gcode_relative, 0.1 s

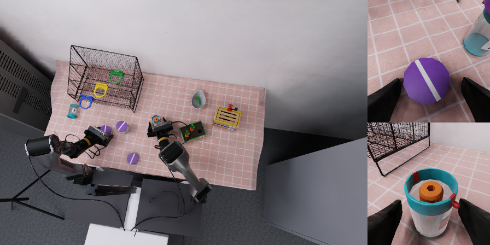R 337 -16 32, 81 43 -40, 47 -89 -1, 76. L 235 267 15, 62 -29 -73, -39 -92 3, 84. Camera -6 -209 1212, 29 4 -96, 14 -99 1

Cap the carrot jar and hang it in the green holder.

T1 G91 G1 X-0.4 Y-0.2 Z0.1 A0.0 B0.0 C0.0 S76.1
T2 G91 G1 X-0.4 Y0.6 Z0.1 A0.0 B0.0 C0.0 S84.1
